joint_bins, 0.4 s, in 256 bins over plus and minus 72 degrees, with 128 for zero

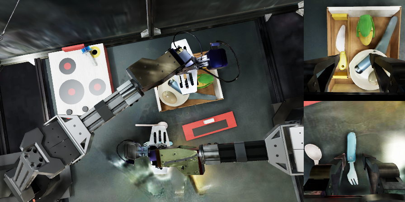R joints -2 41 -18 0 66 7, 21 43 12, -1 0 -100, -99 16 1, 27. L joints 27 43 -40 -6 67 27, 250 -89 112, 5 -34 -94, -100 -2 -4, 53. Camera 131 54 767, 7 -2 -100, -19 -98 0

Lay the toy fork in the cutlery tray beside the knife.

128 128 127 127 129 129 0 133 116 148 131 122 133 212
